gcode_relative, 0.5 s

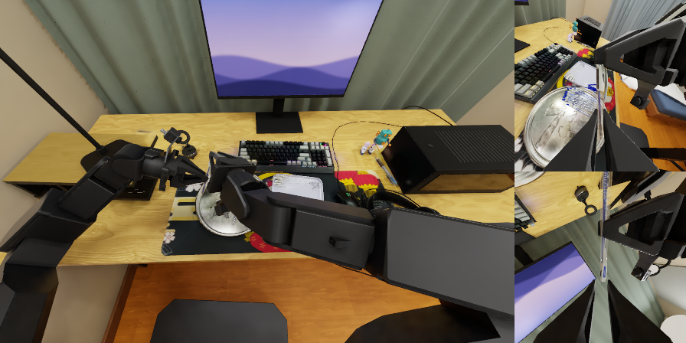R 582 -54 258, 80 59 -12, -46 73 51, 18. L 560 -13 197, 0 -93 -38, -92 -15 37, 7. Base. Camera 298 -163 594, 58 2 -81, 3 -100 0

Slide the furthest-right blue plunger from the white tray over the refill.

T1 G91 G1 X-28.9 Y-33.8 Z0.1 A3.5 B6.5 C-7.5 S18.7
T2 G91 G1 X0.0 Y0.0 Z0.0 A0.0 B0.0 C0.0 S0.0
M100 (base) 0.1 0.0 -0.1
